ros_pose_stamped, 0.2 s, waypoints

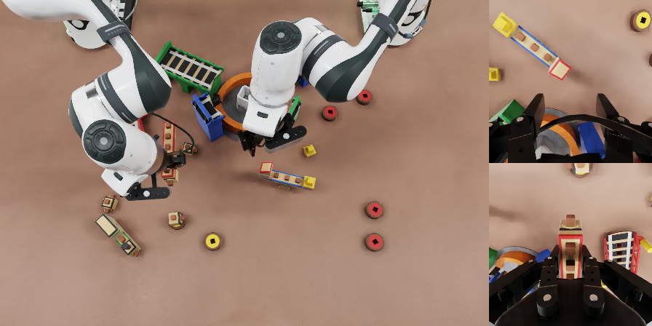R 562 -188 195, -22 6 -97, 6 -100 -7, 31. L 525 56 224, 17 -6 -98, 41 -90 13, 58. Camera 859 22 1059, -33 -1 -94, 0 100 -1
right_pose: {position: {x: 0.5615, y: -0.1881, z: 0.1949}, orientation: {x: -0.993, y: -0.032, z: 0.109, w: 0.031}}
right_gripper: {position: 0.0314}
left_pose: {position: {x: 0.5253, y: 0.0560, z: 0.2237}, orientation: {x: 0.972, y: 0.216, z: 0.076, w: 0.048}}
left_gripper: {position: 0.0579}

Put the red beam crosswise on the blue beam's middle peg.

right_pose: {position: {x: 0.5701, y: -0.1418, z: 0.2322}, orientation: {x: -0.973, y: 0.166, z: 0.107, w: 0.117}}
right_gripper: {position: 0.0002}
left_pose: {position: {x: 0.5042, y: 0.0323, z: 0.2664}, orientation: {x: 0.989, y: 0.009, z: 0.142, w: 0.030}}
left_gripper: {position: 0.0577}
